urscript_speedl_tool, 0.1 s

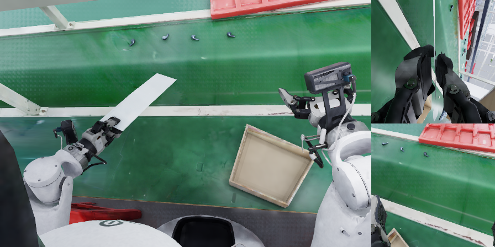R 154 556 306, -22 24 95, 97 -2 23, 120. L -360 680 297, 40 48 78, 21 -88 43, 1. Camera 856, -20 91 37, 98 21 0

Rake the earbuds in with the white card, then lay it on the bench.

speedl(in_tool([0.000, 0.000, 0.000, 0.00, 0.00, 0.00]), a=5) # right
rq_move(0) # right
speedl(in_tool([-0.002, 0.023, 0.041, 0.10, -0.01, 0.03]), a=5) # left
rq_move(255) # left
